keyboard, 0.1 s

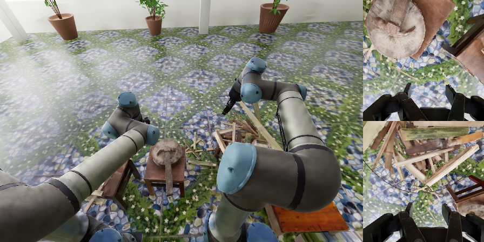R 232 642 683, -23 96 16, -50 3 -87, 59. L -261 730 607, -9 97 24, -87 4 -49, 70. Camera 1150, -2 73 69, 100 3 0

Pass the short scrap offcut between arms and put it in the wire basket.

R> a10 f13 w22 q6 j1 x9 L> d11 f22 w18 k1 q4 x10
